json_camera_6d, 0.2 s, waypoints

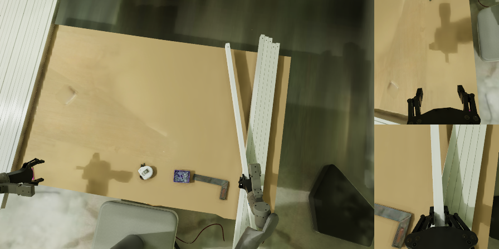R 254 221 1371, -4 -40 91, 99 -11 0, 18. L -582 185 1273, 53 -12 84, -13 97 22, 71. Camera 1466, 0 -20 -98
{"right": {"position": [0.254, 0.221, 1.371], "rotation": [-0.097, -0.909, -0.406, 0.994, -0.107, 0.001], "gripper": 0.018}, "left": {"position": [-0.582, 0.185, 1.273], "rotation": [0.838, 0.229, -0.494, -0.133, 0.966, 0.223], "gripper": 0.071}}

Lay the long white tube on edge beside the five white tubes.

{"right": {"position": [0.308, 0.224, 1.366], "rotation": [0.010, -0.912, -0.410, 1.000, 0.012, -0.003], "gripper": 0.000}, "left": {"position": [-0.583, 0.184, 1.272], "rotation": [0.835, 0.241, -0.494, -0.143, 0.963, 0.228], "gripper": 0.072}}
